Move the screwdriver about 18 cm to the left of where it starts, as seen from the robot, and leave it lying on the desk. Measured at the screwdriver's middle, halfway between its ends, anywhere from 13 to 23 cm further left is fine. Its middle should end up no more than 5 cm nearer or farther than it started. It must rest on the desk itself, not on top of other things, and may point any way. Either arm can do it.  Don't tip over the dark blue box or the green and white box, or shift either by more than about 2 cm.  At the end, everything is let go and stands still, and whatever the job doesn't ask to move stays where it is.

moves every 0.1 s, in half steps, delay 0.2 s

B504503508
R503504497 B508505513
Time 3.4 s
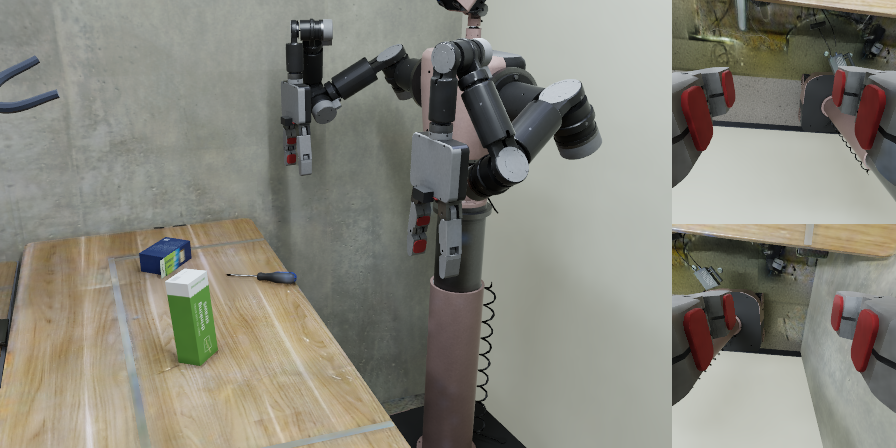C520 R469649781500600501460499592105e481596809 L550646585499600500460499592104e581593575 E500552

R503504497 B513508517
B516510519
B517510521
B517510521
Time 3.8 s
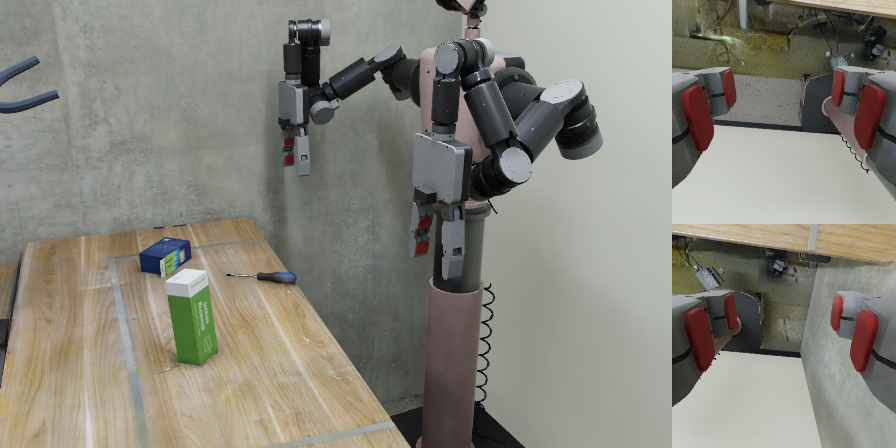C520 R467649777500600501458499591105e479596805 L551646583499600500458500591105e583593573 E500552

B516510521
B516510521
B516510521
B517510521
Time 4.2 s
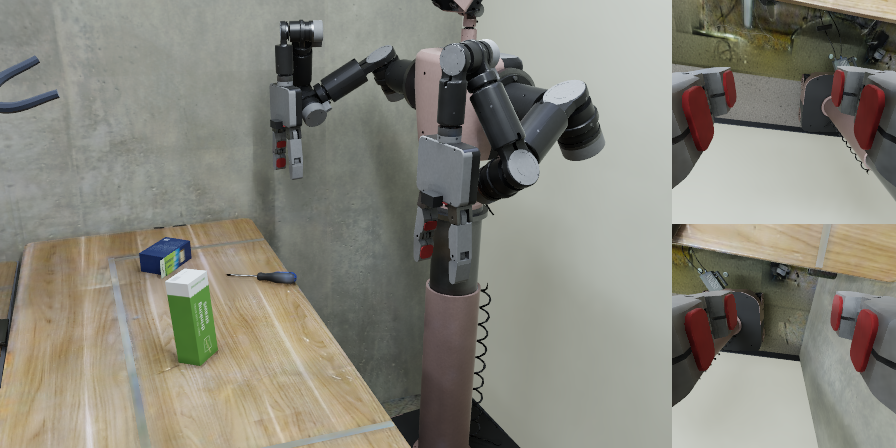C520 R461649768500600501455499589105e472596797 L553646578499600500455500589105e585593569 E500552

B517510521
B517510521
B517511521
B517511521
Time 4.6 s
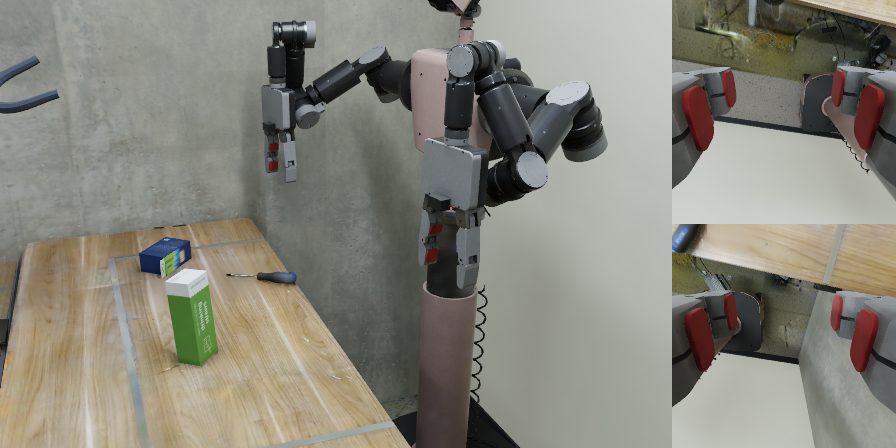C520 R457649759500600501451499587105e466596789 L556646573499600500452500587105e588593565 E500552

B516511521
B516510522
B516510522
B517510521
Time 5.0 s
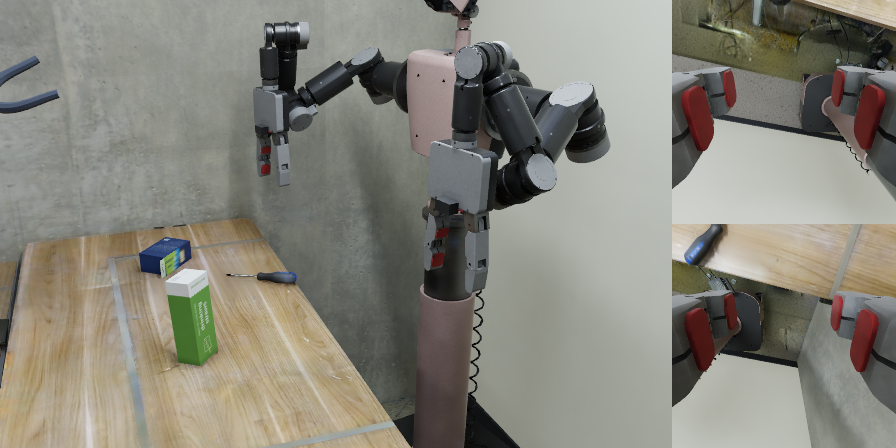C520 R452649750500600501448499585105e461596780 L559646567499600500448500585105e591593561 E500552

B517510521
B517510521
B517510521
B517510521
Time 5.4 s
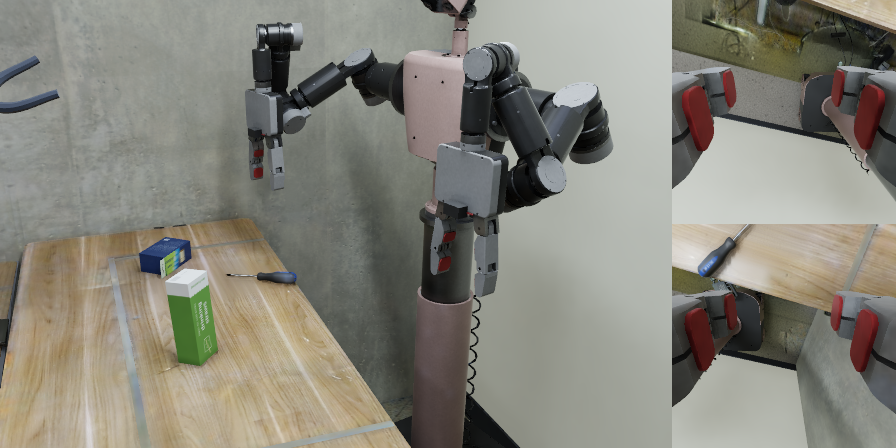C520 R448649741500600501444499583105e456596771 L562646562499600500445500583105e594593557 E500552

B517510522
B517510521
B517510521
B516510521
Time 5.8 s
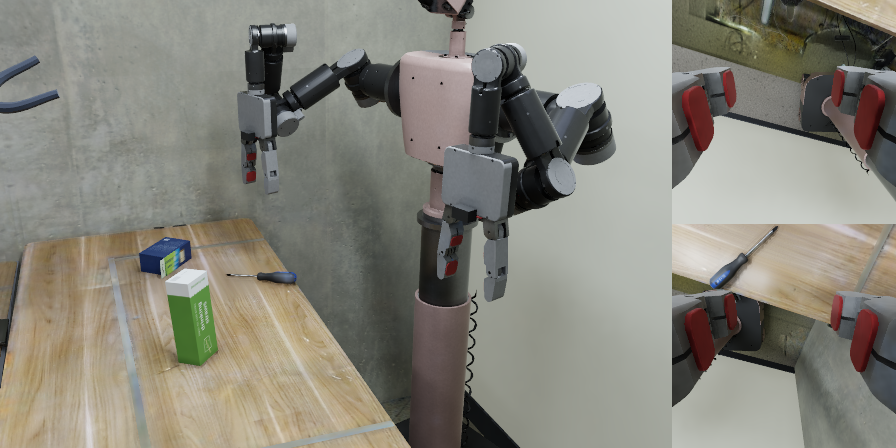C520 R444649731500600501441499581105e451596761 L565646558499600500442500581105e598593554 E500552

B516510521
B516510521
B517510522
B517510521
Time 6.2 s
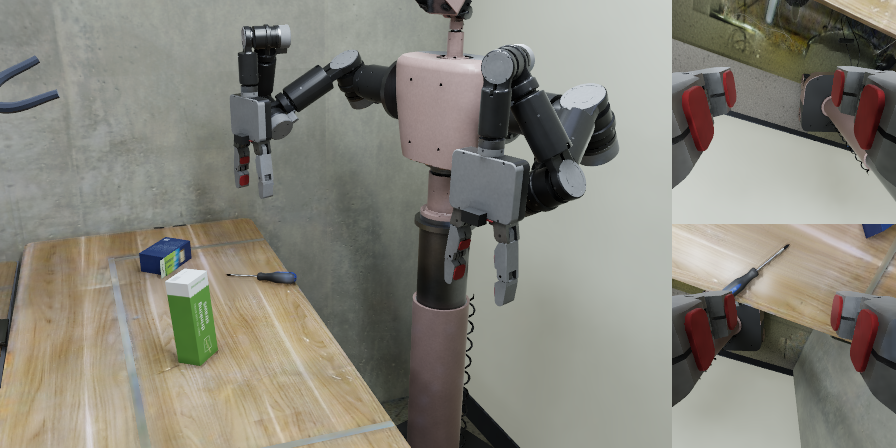C520 R441649722500600501438499579105e446596752 L568646553499600500438500579105e601593550 E500552

B517510521
B517510521
B517510521
B517510521
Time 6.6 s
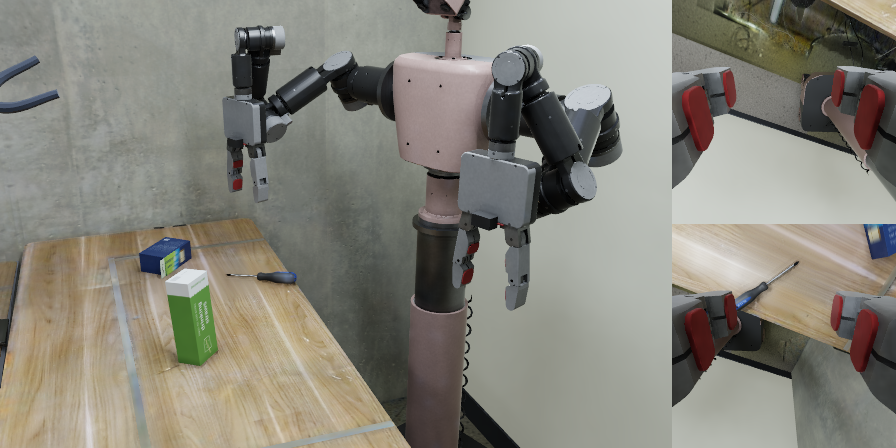C520 R438649712500600501435499576105e442596742 L572646548499600500435500576105e605593547 E500552

B517510522
B512507516
B508505510
B504502505
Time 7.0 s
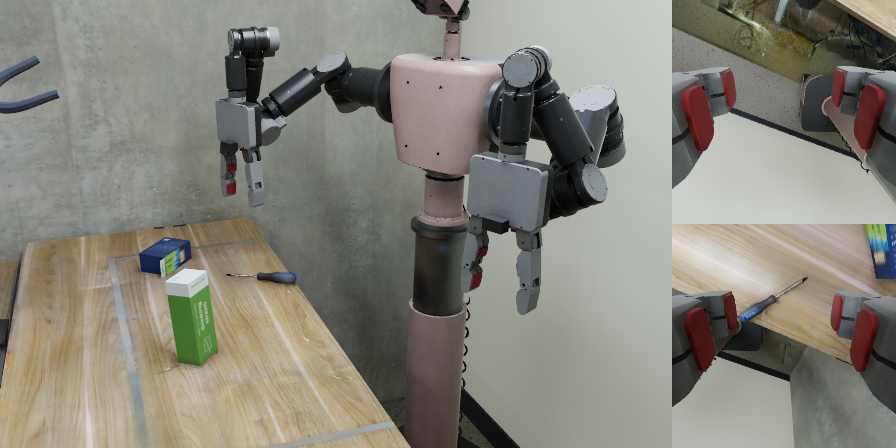C520 R436649702500600501432499573105e438596733 L576646544499600500432500574105e608593544 E500552

hold
hold
hold
hold
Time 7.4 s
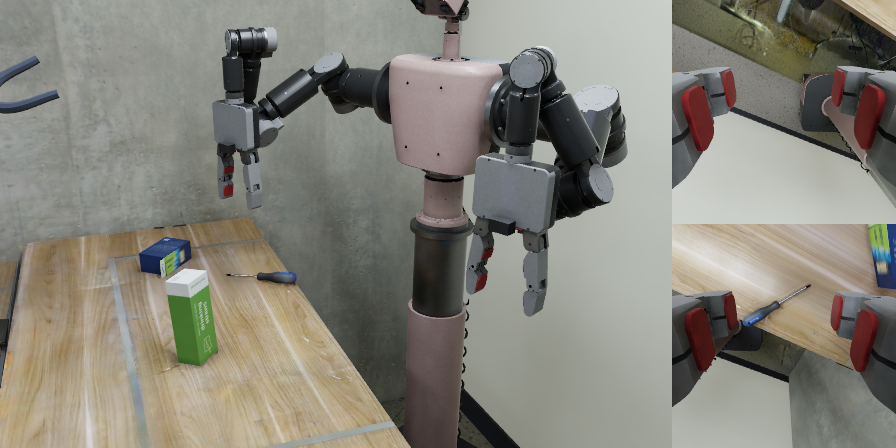C520 R435649698500600501431499572105e437596730 L577646543499600500431500573105e610593543 E500552

R504512501500508497500
R511522502501516496500
R523540505503528491500e493514534
R533554506502540489500e492522550
R536568514507550487500
R540576510505554486500
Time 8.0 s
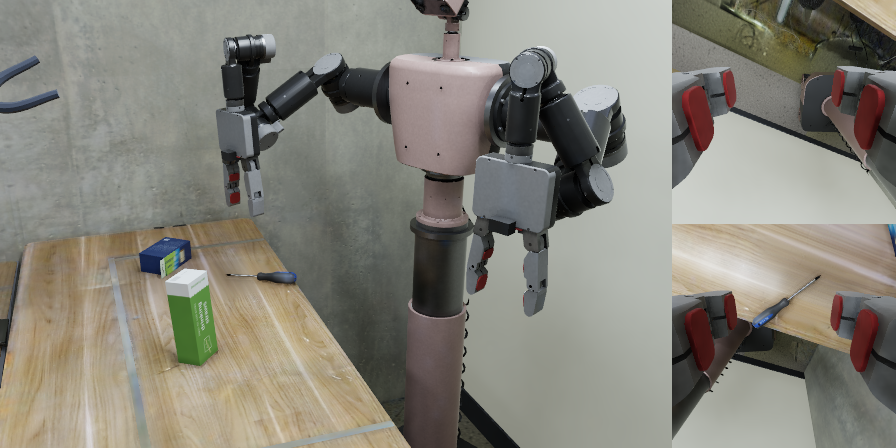C520 R439655698505600501444503583105e437600733 L578646543499600500431499572105e611593543 E500552

R543580510505556483500
R543580510505556483500e523558552
R538578506504552484500e526556552
R533576509504550484500
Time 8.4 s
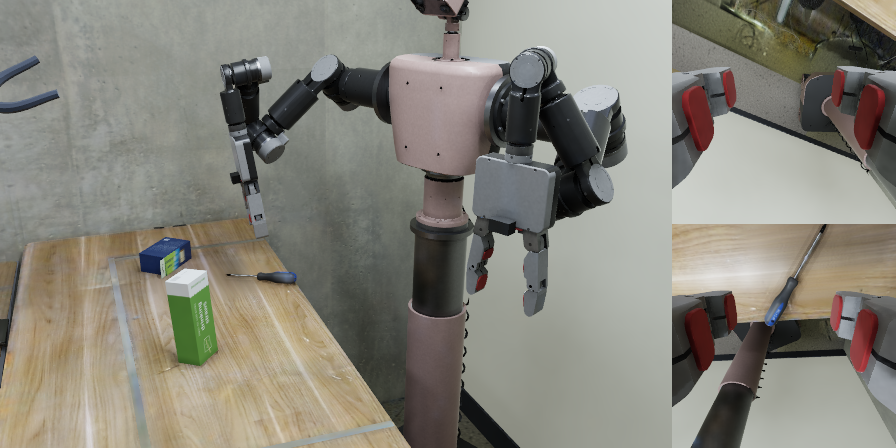C520 R447672699517598500483503598105e440611741 L578646543499600500431499572105e611593543 E500552

R528564505504542487500
R521552504504534490500
R513534501501522493500
R507520501501514496500
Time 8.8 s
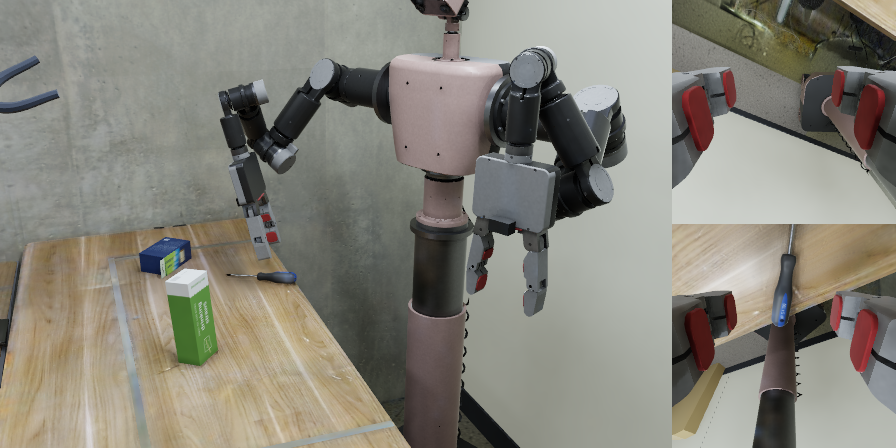C520 R454686700526596495518501598105e446621750 L577646543499600500431499573105e610593543 E500552

R503510500501508499500
hold
hold
hold
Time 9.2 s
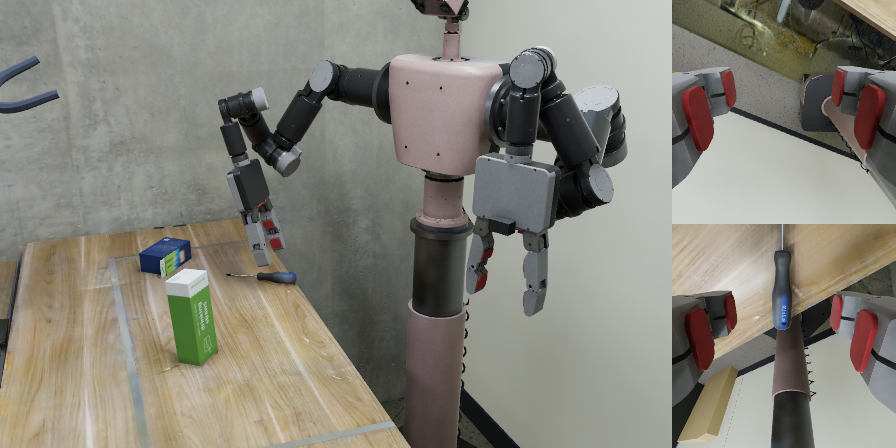C520 R454690701528596493527499596105e448624752 L577646543499600500431499573105e610593543 E500552

R507512498497498494460
R513522495497498489460
R518540495495500479500
R524554492492500473496
R523552496494502475500
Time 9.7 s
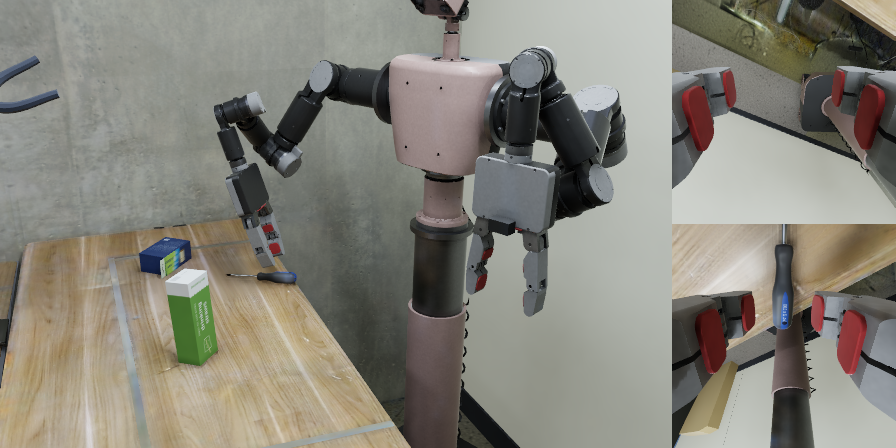C520 R456694699534594491526500596064e449625753 L577646543499600500431499573105e610593543 E500552

R516544498495502479511
R510532498497500486500
R508522500498500493500
R506514500
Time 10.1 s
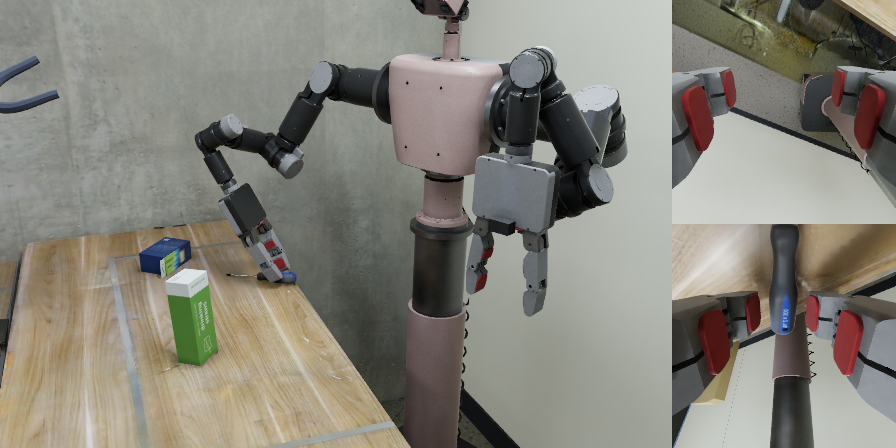C520 R460704699549586487526500596057e451627754 L577646543499600500431499573105e610593543 E500552

R503508500
R500502500500500500506
hold
hold
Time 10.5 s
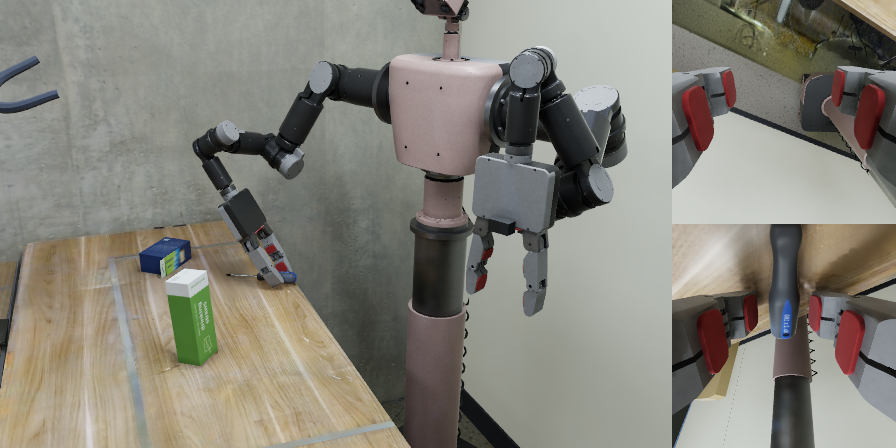C520 R461706698551585486527501596059e451627754 L577646543499600500431499573105e610593543 E500552

hold
hold
hold
R500502500500500500484
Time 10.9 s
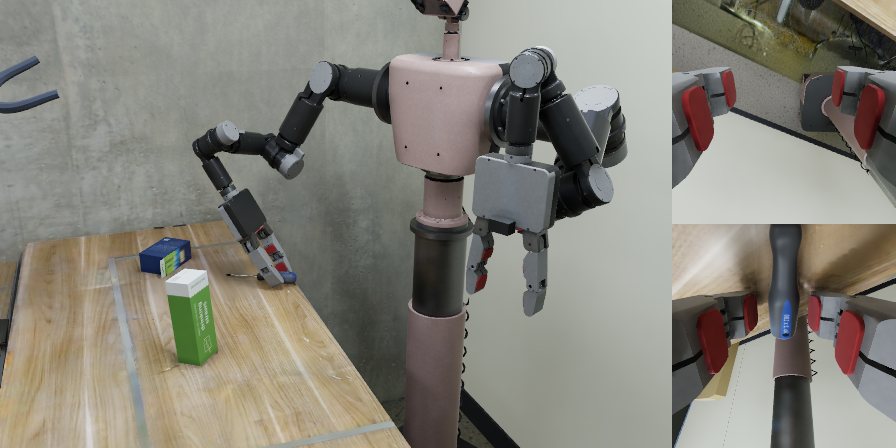C520 R461706698551585486527500596059e451627754 L577646543499600500431499573105e610593543 E500552

R500504500500500500486
R500504500500500500490
R500504500500500500494
R501504501
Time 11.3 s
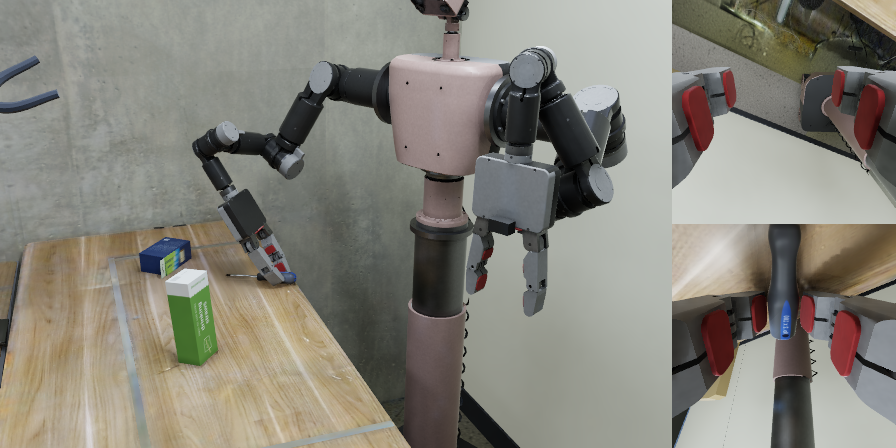C520 R461706698551585485527501596037e451627754 L577646543499600500431499573105e610593543 E500552

R500504500500500500492
R500504500
R500504500500500500505
R500504500
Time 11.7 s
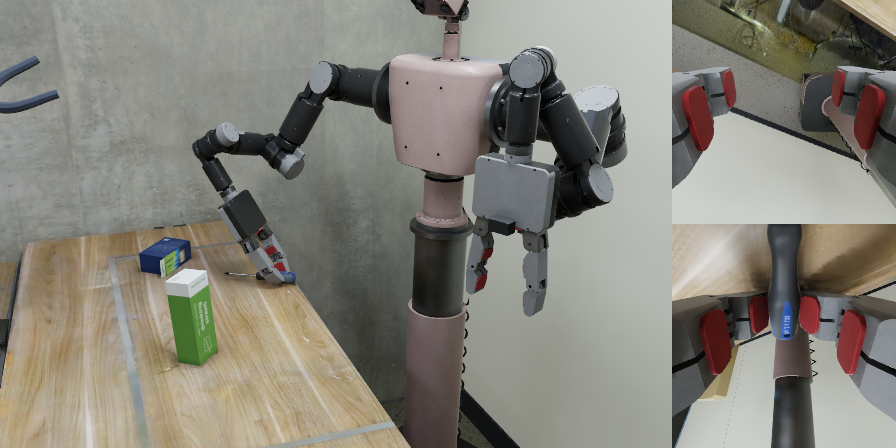C520 R461707698551585485527501596026e451627754 L577646543499600500431499573105e610593543 E500552

R500504500500500500507
R500504500
R500500500 B500500500
hold
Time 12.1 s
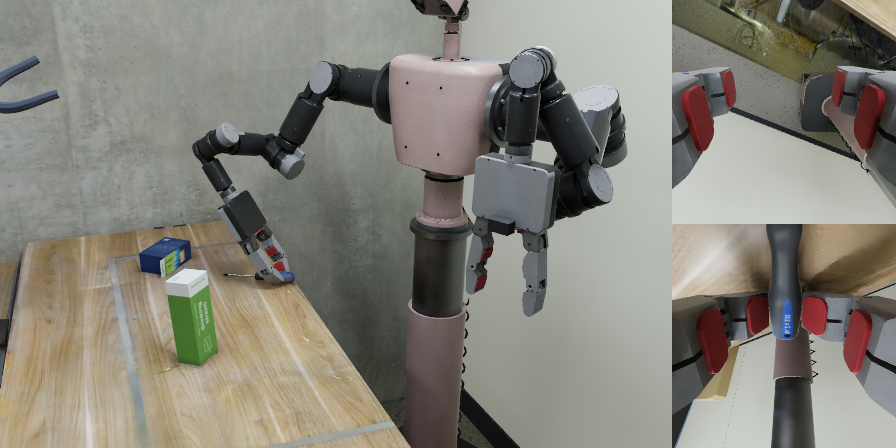C520 R461707698551585485527501596024e451627754 L577646543499600500431499573105e610593543 E500552

R499492501
R497482503
R496478502
R500470497500500500507
R500464497
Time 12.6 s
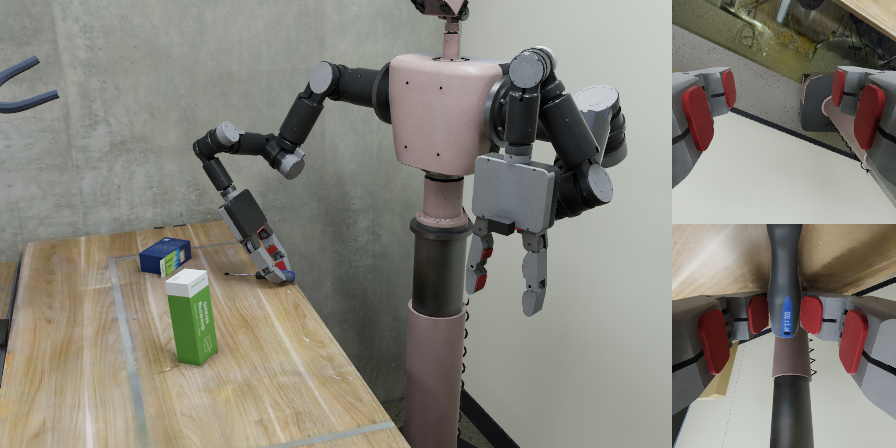C520 R462706698551585486527500596027e451627754 L577646543499600500431499573105e610593543 E500552

R504454479
R507448463
R509464461499500501505
R508482461
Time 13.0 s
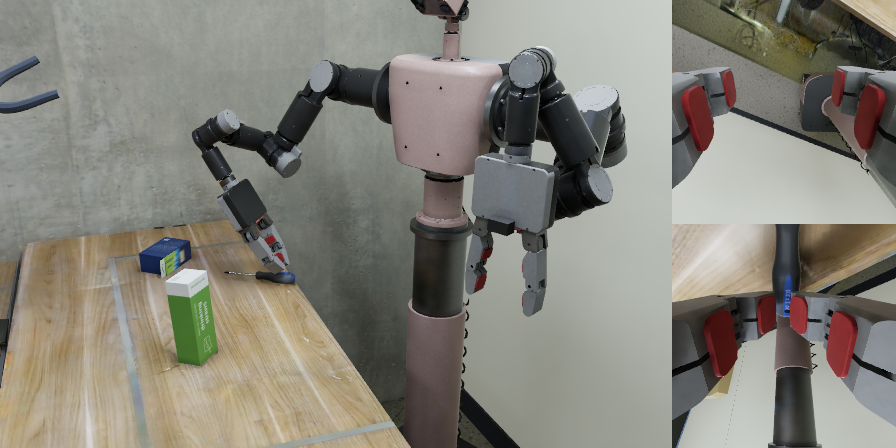C520 R462697696551585486528499596024e449625753 L577646543499600500431499573105e610593543 E500552

R506494479
R501498493
hold
hold
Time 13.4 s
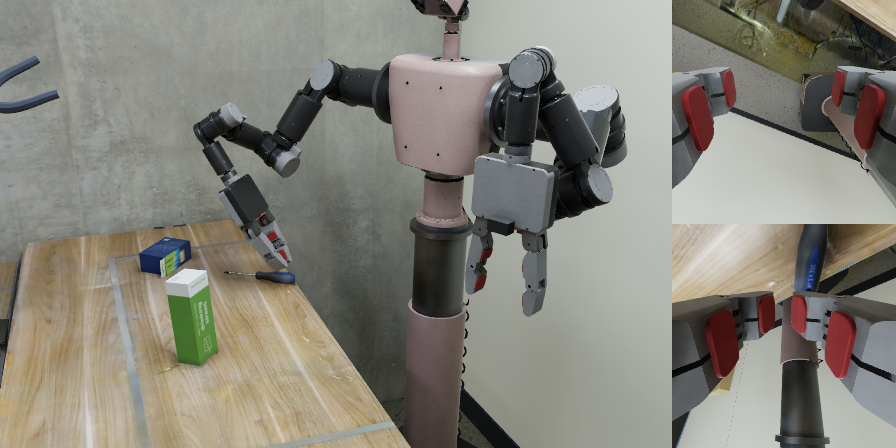C520 R464693690551585485527500596026e448624748 L577646543499600500431499573105e610593543 E500552

hold
R500500500500500500507
hold
hold
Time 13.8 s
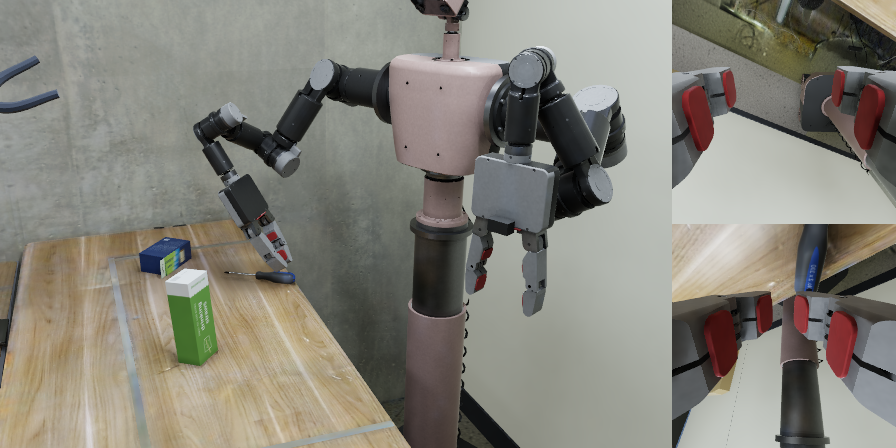C520 R464693690551585485527500596028e448624748 L577646543499600500431499573105e610593543 E500552

R500500500500500500505
hold
hold
hold
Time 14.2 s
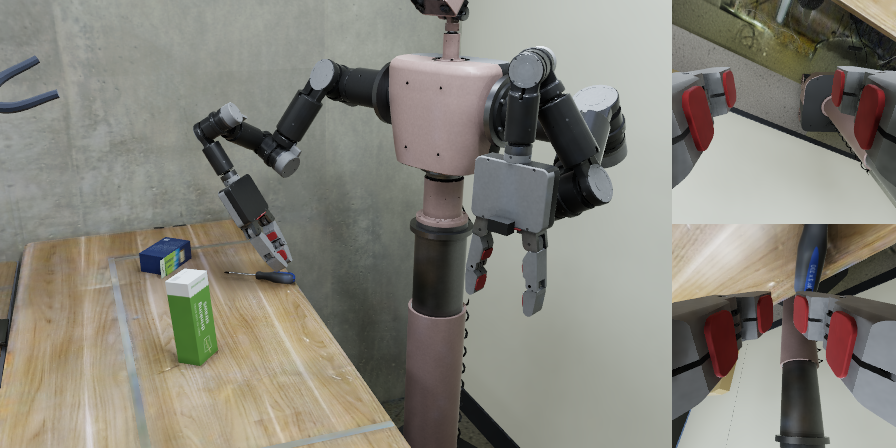C520 R464693690551585485527500596025e448624748 L577646543499600500431499573105e610593543 E500552

hold
hold
hold
R500500500500500500507
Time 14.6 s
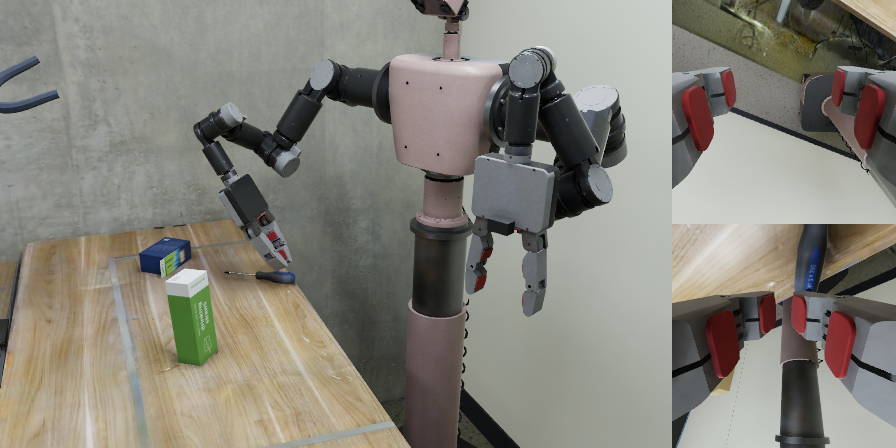C520 R464693690551585485527500596022e448624748 L577646543499600500431499573105e610593543 E500552

hold
hold
hold
hold
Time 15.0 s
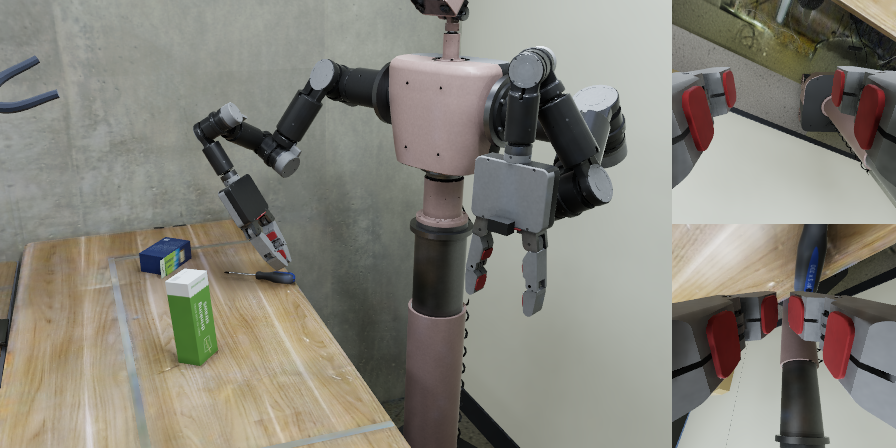C520 R464693690551585485527500596024e448624748 L577646543499600500431499573105e610593543 E500552

hold
hold
hold
hold
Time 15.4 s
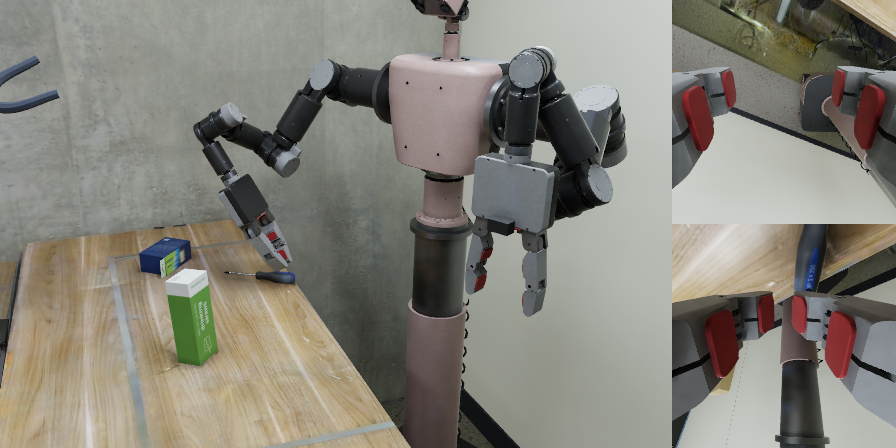C520 R464693690551585485527500596027e448624748 L577646543499600500431499573105e610593543 E500552

hold
R500500500500500500506
hold
hold
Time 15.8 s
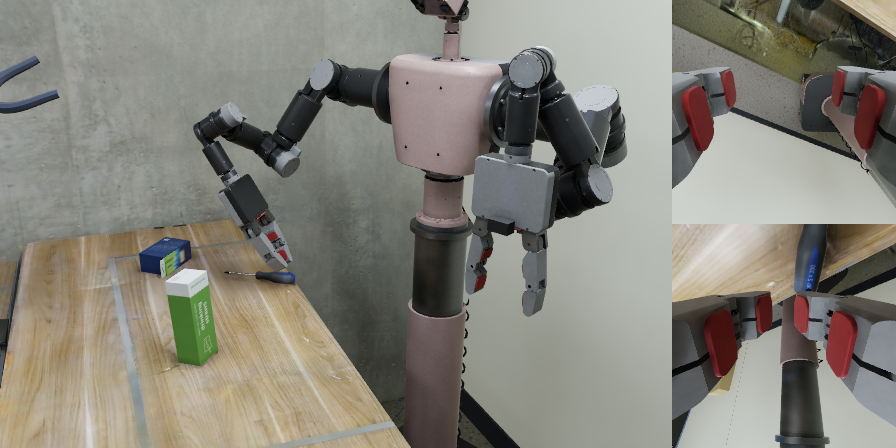C520 R464693690551585486527500596028e448624748 L577646543499600500431499573105e610593543 E500552

hold
hold
hold
hold
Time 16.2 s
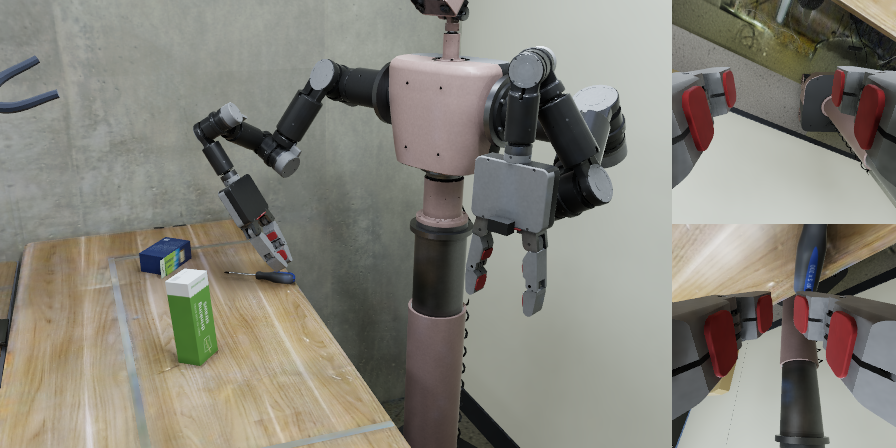C520 R464693691551585486527500596026e448624748 L577646543499600500431499573105e610593543 E500552

R500500500500500500506
hold
hold
hold
